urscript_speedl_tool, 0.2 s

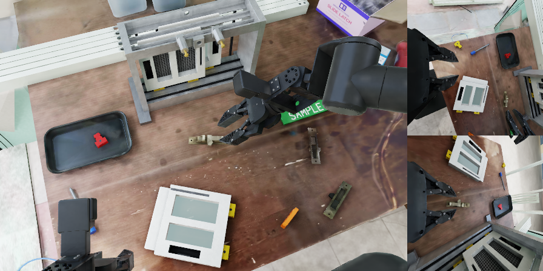R 52 724 380, -61 79 -5, -8 0 100, 40. L -173 650 68, -2 94 34, 100 0 8, 43. Camera 783, 0 89 45, 100 0 0

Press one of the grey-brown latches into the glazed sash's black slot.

speedl(in_tool([-0.006, 0.006, -0.004, 0.00, 0.00, 0.00]), a=5) # right
rq_move(160) # right
speedl(in_tool([0.000, 0.000, 0.000, 0.00, 0.00, 0.00]), a=5) # left
rq_move(152) # left
